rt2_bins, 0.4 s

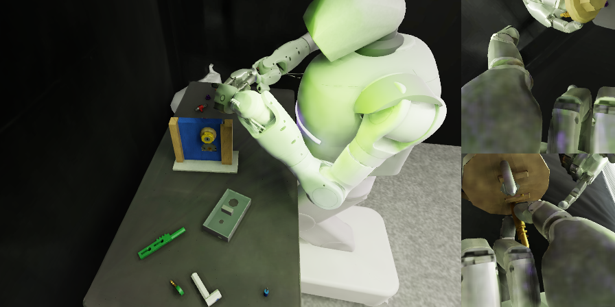R 407 -191 225, 28 94 -22, -88 34 33, 7, tips -45 -83 193, -44 -97 193, -29 -73 101, -9 -76 96, 11 -84 87. L 399 -82 307, -13 -84 -52, 99 -9 -11, 91, tips -59 45 197, -60 153 196, -23 80 98, -2 81 92, 15 86 84. Camera 364 727 826, 4 -70 -72, -100 -5 0

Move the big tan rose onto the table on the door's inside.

0 127 122 115 100 131 130 255 128 128 128 128 128 128 128 128 128 128 128 128 128 128 128 128 128 128 128 128 128 6 128 128 128 128 128 128 128 128 128 128 128 128 128 128 128
